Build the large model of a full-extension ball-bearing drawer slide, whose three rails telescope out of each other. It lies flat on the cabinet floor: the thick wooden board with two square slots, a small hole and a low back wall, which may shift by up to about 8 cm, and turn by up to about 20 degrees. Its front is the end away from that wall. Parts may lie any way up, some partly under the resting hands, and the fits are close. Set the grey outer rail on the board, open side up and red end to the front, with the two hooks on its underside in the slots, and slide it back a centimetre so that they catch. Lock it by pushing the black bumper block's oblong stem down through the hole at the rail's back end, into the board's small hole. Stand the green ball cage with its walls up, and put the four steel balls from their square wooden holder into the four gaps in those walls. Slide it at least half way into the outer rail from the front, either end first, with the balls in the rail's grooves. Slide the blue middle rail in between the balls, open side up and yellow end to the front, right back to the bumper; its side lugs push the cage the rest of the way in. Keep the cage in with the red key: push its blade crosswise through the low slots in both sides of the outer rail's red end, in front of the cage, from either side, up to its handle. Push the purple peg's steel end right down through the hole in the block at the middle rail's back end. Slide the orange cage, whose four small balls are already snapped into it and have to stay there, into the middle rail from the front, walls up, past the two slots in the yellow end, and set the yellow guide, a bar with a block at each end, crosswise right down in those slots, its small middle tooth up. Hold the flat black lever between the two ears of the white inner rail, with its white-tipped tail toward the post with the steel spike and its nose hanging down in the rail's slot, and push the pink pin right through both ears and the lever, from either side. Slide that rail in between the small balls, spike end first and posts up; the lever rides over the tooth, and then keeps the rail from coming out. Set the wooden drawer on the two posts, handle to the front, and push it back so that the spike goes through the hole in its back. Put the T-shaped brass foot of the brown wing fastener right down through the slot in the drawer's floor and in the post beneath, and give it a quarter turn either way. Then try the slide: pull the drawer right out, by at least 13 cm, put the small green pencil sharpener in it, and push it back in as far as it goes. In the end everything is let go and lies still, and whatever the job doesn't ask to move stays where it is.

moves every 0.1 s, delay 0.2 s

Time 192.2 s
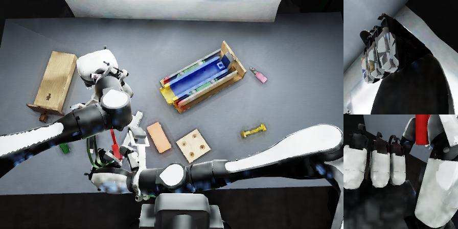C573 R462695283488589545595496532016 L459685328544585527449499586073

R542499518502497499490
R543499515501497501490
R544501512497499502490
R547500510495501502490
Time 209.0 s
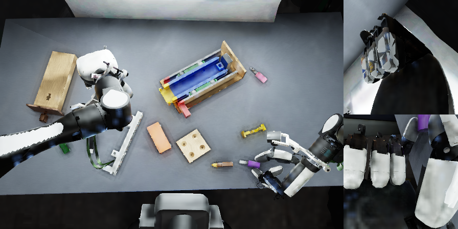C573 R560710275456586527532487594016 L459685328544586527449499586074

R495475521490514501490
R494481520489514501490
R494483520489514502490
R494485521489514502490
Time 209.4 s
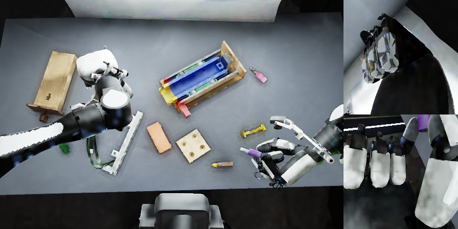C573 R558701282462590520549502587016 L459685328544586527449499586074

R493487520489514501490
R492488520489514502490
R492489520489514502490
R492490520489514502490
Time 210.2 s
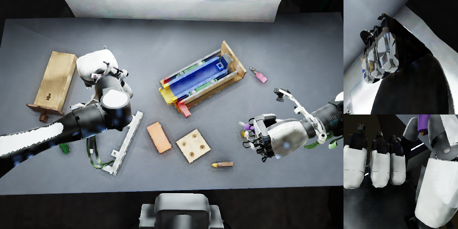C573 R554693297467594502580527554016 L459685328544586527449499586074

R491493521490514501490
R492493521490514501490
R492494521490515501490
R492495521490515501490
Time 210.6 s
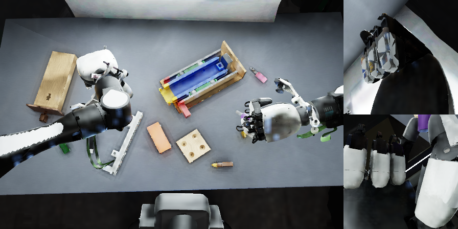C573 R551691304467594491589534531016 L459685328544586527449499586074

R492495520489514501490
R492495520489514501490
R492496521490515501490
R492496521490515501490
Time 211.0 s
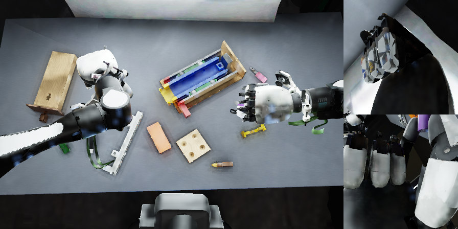C573 R549690312464592482593537506016 L459685328544586527449499586074

R492496520489514501490
R492496520489514501490
R491496520489514500490
R492496521489515500490
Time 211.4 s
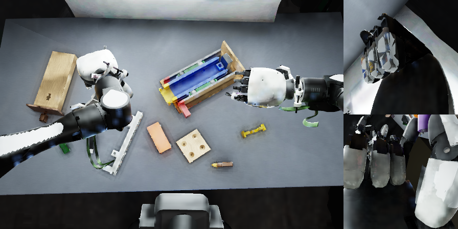C573 R546689319460588475591536480016 L459685328544586527449499586074

R492496521490515500490
R493496521489515500490
R492496521489514500490
R492497520490514500490
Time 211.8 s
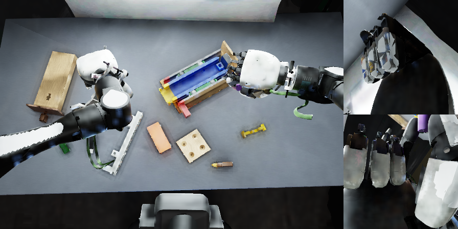C573 R544688327454583469584530455016 L459685328544586527449499586074

R492497520490514500490
R493498520489514500490
R493497521489514499490
R493498521489513499490
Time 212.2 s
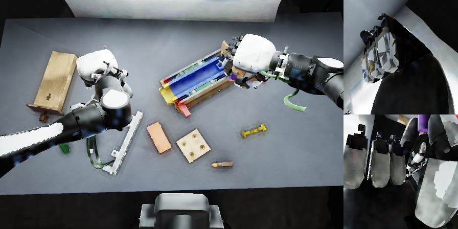C573 R541686334446576465572521434016 L459685328544586527449499586074

R492498521490513499490
R492498521490514499490
R492498521490514499490
R492499520491512498490
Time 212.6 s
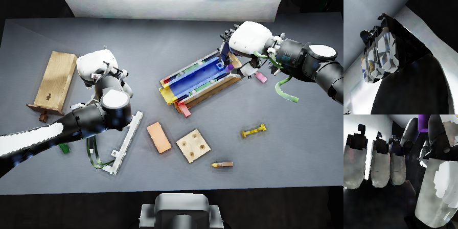C573 R539686342438570464556507418016 L459685328544586527449499586074

R493501518492510498490
R494502514495507498490
R496505509498503498490
R497506505499502499490
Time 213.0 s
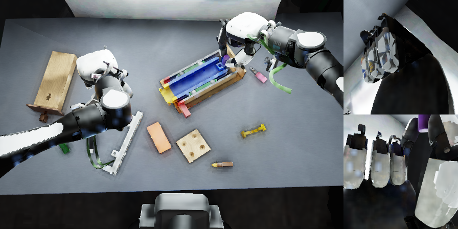C573 R536685348432564465541494409016 L459685328544586527449499586074

R498507503498502500490
R498508503498502500490
R499509503498502499490
R498508502498501500490
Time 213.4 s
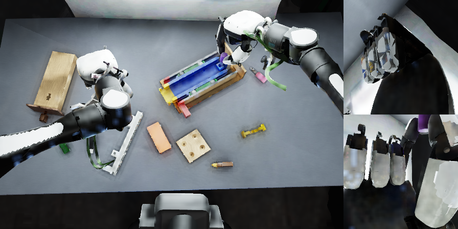C573 R535687351431564467537492407016 L459685328544586527449499586074

R499505501
R499503500
hold
hold
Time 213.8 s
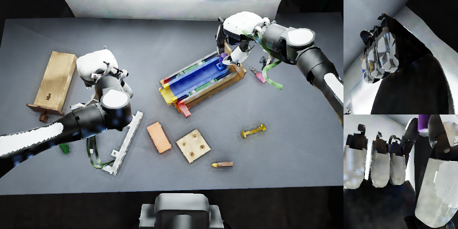C573 R535689352430564467535490407016 L459685328544586527449499586074

hold
hold
hold
R501500499
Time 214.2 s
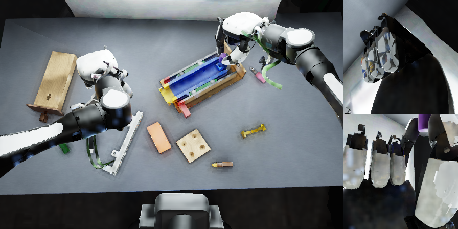C573 R535689352430564467535490407016 L459685328544586527449499586074

R501500499502500500490
R500502499
R499503498
R501504500
R501504501
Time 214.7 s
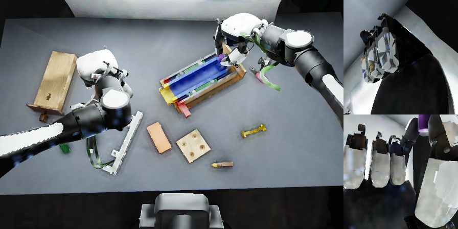C573 R534690351430564467536491407016 L459685328544586527449499586074

R501503501500493500490
R501503501500485500490
R499503501500497499490
R498506500500511499490
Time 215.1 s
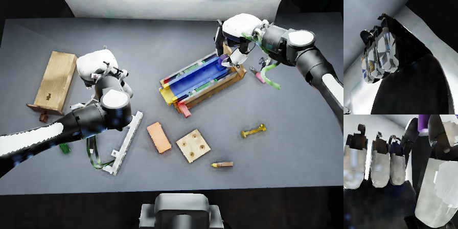C573 R535691351431563463541491409016 L459685328544586527449499586074

R500506498501516499490
R505506499501518498490
R505508499501504497490
R502507499500491499490
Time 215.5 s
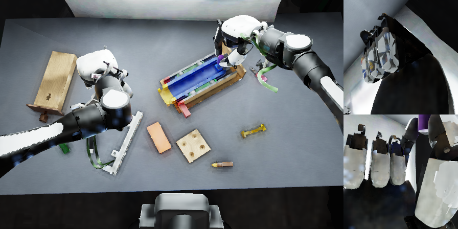C573 R534692351427563471530491405016 L459685328544586527449499586074

R502505501500490500490
R503508501501496499490
R501510500
R500510499
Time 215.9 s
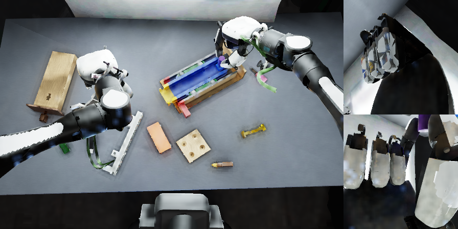C573 R535694351429563468534491406016 L459685328544586527449499586074

R501509499
R500506499
R500503499
R501502500
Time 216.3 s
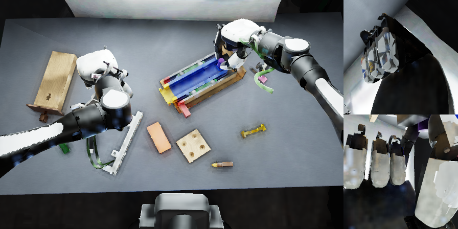C573 R535697351429563468534491406016 L459685328544586527449499586074

R501502500
R501502500
R501502499
R500502499
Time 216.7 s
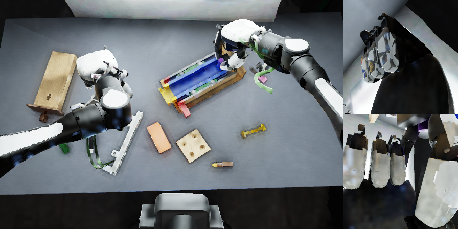C573 R535697351429563468535491407016 L459685328544586527449499586074

hold
hold
hold
R501501500500500499526
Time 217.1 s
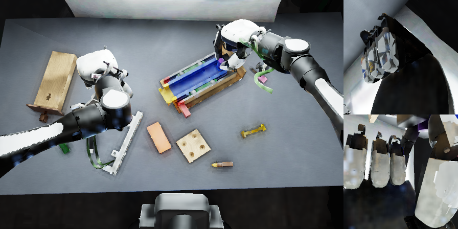C573 R535697351429563468535492407016 L459685328544586527449499586074

R501501500500500500526
R500501500500499500518
R499498500499500501512
R498498501500500500509
R499498501501500500507
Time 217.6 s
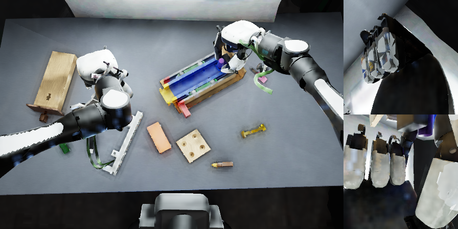C573 R535698351430564468535491407027 L459685328544586527449499586074

R500498501500500501506
R500499500499500501505
R501500500500500500505
R500490501500500500505
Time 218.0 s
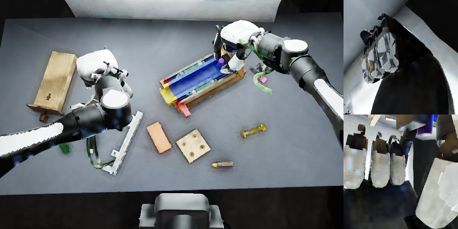C573 R535698351430564468535491407030 L459685328544586527449499586074

R500480500500500500505
R495479494505494499505
R494484487508489497505
R489493480508486498506
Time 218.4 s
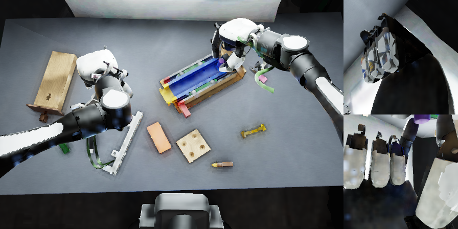C573 R533694350431564466537492408030 L459685328544586527449499586074

R485498477509484498506
R482500476508484499507
R483502474508484499507
R483503475508484499508
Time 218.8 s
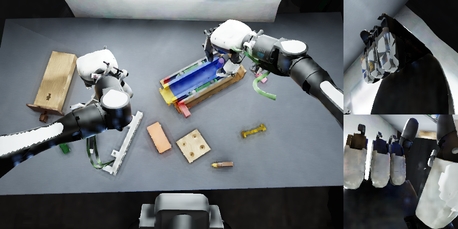C573 R528691344442572463555502416032 L459685328544586527449499586074

R483503475508483498507
R483503475508483498508
R483503475508483498508
R483504475508483498509
